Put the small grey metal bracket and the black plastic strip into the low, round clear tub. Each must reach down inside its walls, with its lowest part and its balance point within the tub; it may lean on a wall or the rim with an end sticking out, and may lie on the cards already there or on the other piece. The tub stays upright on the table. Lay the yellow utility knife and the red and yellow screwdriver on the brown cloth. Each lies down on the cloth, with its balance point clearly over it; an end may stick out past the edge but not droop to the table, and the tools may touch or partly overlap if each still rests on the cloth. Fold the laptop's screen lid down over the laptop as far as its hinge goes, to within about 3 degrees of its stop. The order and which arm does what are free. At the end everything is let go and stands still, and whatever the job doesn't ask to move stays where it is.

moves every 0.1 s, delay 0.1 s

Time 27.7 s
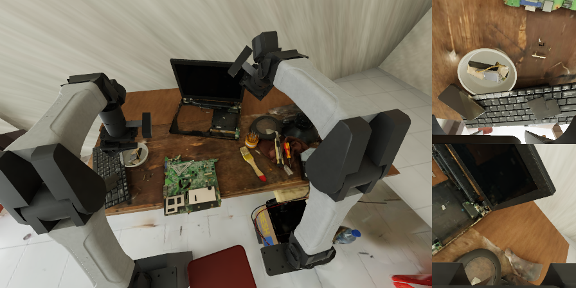C556 R544597377502570572561442555031 L407617321479598496524502403058

R468475538515478488500 L501503501
R467475538515477488500 L501503501
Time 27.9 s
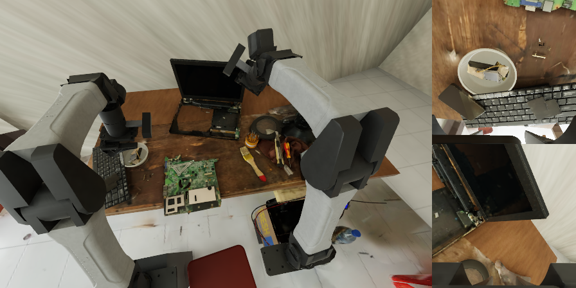C556 R540594382499565576552435555031 L407617321479598496524502403058

R465476537515476488500 L501503501
R465477535514476489500 L501503501
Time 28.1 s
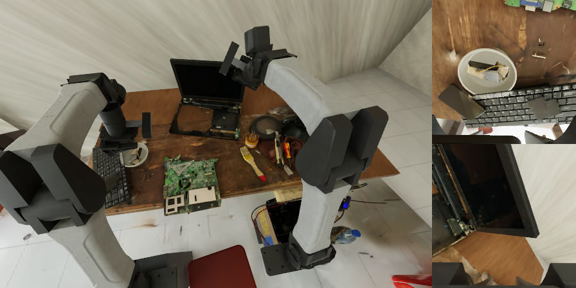C556 R537591388496559581542428555031 L407617321479598496524502403058

R466479531512478490500 L501503500
R469482525510481492500 L501503500
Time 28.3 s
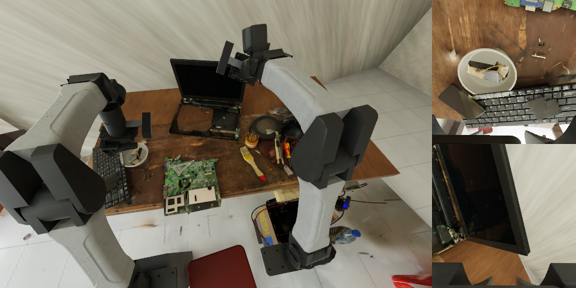C556 R534588393492554584532422554031 L407617321479598496524502403058

R471485520508483494500 L501503500
R474489516507485495500 L501503500
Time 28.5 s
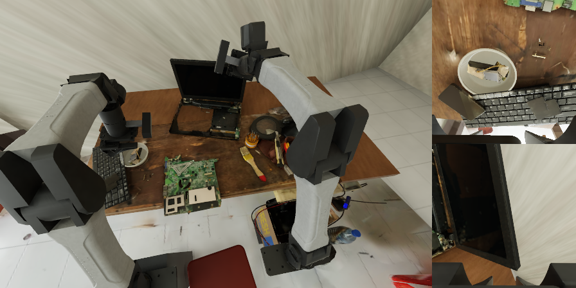C556 R531585398488550586525418552031 L407617321479598496524502403058

R476492513505486496500 L501503500
R478495510504488497500 L501503500
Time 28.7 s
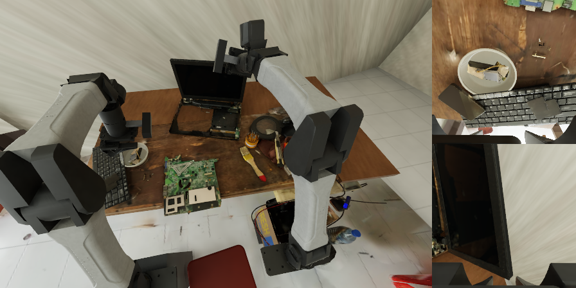C556 R529583400485548587520416550031 L407617321479598496524502403058

R479496508503489497500 L501502500
R481497506503491498500 L501502500
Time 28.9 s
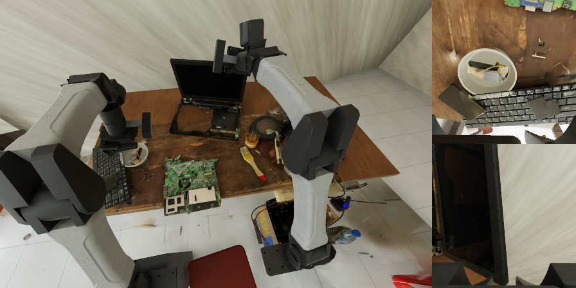C556 R528582402482546587516414549031 L407617321480598496524502403058

R481497506503491499500 L501502500
R481497506503491499500 L501502500
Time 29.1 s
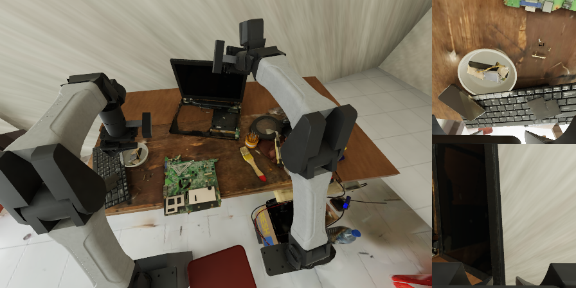C556 R527582403481545587513413548031 L407617321480598496524502403058

R480497507503491499500 L500502500
R482498505502492500500 L500502500
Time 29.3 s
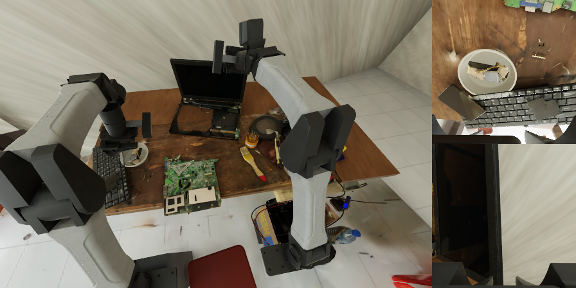C556 R526581404480545587511413547031 L407617321480598496524502403058

R484499503501494500500
R485500501500495501500
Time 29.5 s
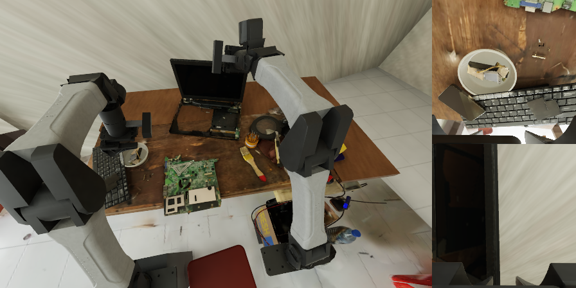C556 R525580404479544587510412546031 L407617321480598496524502403058

R486501500500495501500
R487503499499495501500
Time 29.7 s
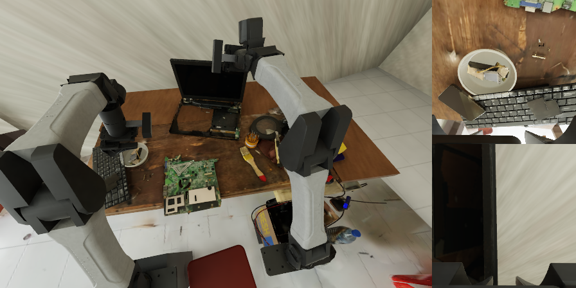C556 R525580405478543588510412546031 L407617321480598496524502403058

R487505499499495501500
R488504499499496501500
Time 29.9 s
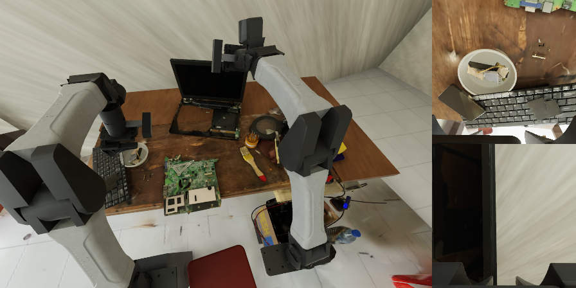C556 R524580405477543587509412546031 L407617321480598496524502403058

R492504499499497501500
R496504500
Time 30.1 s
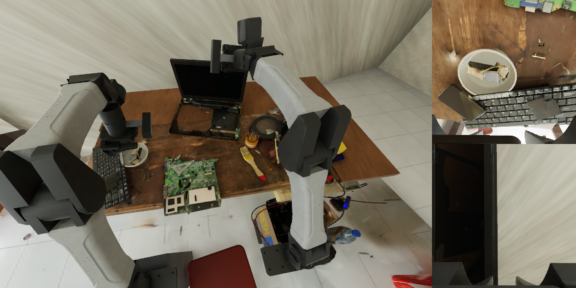C556 R522580405475543587509412546031 L407617321480598496524502403058

R500503500
R502502501
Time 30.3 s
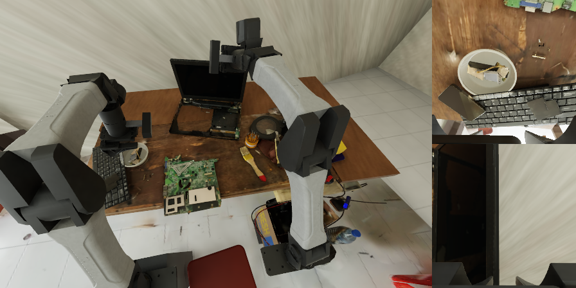C556 R521580404473543586508412546031 L407617321480598496524502403058

R502502501
R503502500
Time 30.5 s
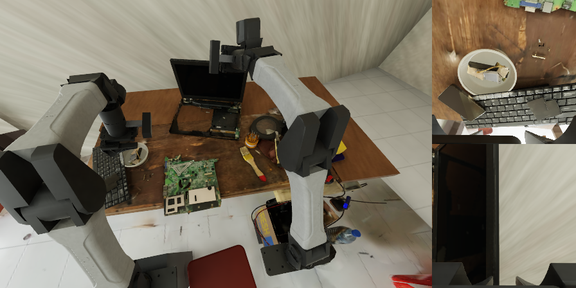C556 R521580404473543586508412547031 L407617321480598496524501403058

R502502500
R502501500
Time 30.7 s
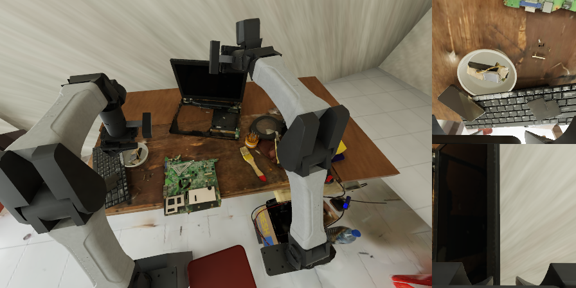C556 R521580405473543586508412547031 L407617321480598496524501403058

R502501500
R502501500
R502501500
hold
R502506502499501500524
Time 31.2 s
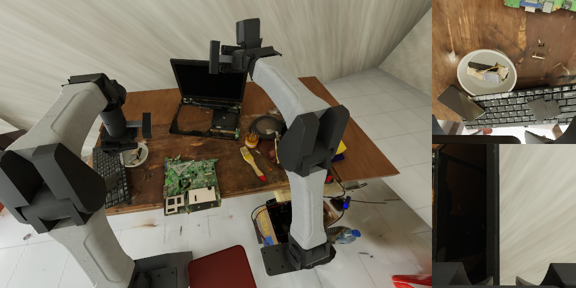C556 R521580405473543586508412546031 L407617321480598496524501403058

R501510505498501500524
R501519509497501500513
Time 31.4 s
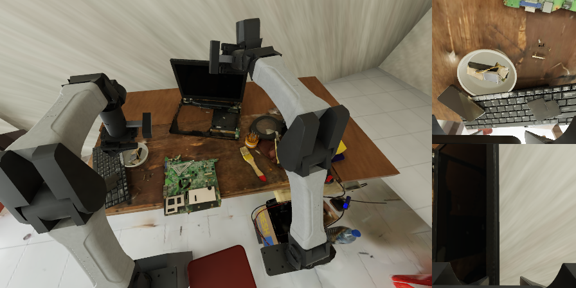C556 R521580405473543586508412546051 L407617321480598496524501403058

R501527513496500500500
R501524509
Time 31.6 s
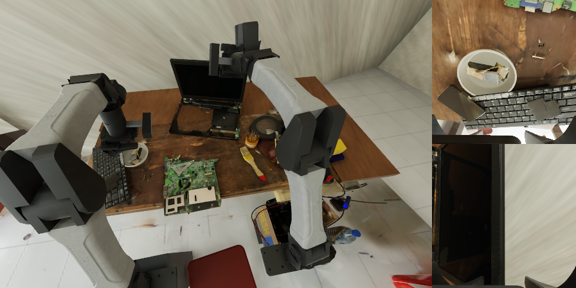C556 R521585406474545585508413549056 L407617321480598496524501403058

R501514504
R502503496
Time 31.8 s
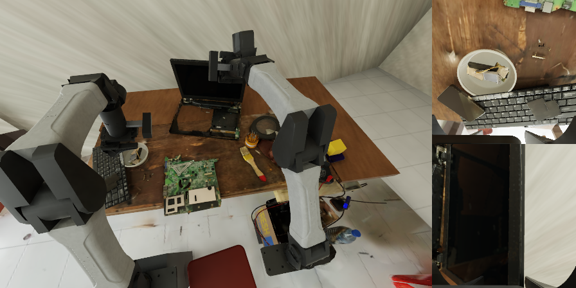C556 R520591407474548584507414551056 L407617321480598496524501403058

R501502489
R500503474
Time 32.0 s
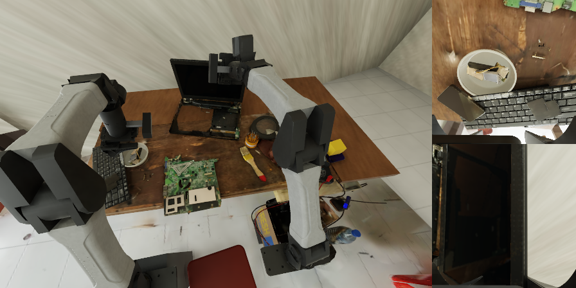C556 R520592408473545585507413548057 L407617321480598496524501403058

R499507463496501500500
R500512454495502500500
